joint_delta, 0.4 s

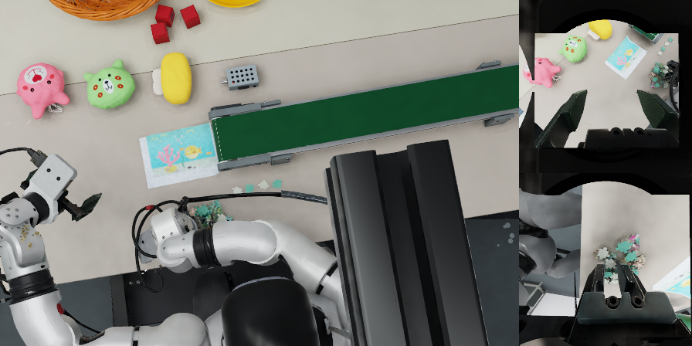R joints -99 26 84 46 13 75 73, 187 108 21, -1 -22 -98, 98 21 -6, 17. L joints -61 95 -46 18 -47 28 -71, 300 279 155, 40 -49 -77, -77 -64 1, 76. Camera 89 7 1240, 15 -3 -99, -18 -98 0

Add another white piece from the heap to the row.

R490493499486500507506497 L500500500500500500500499
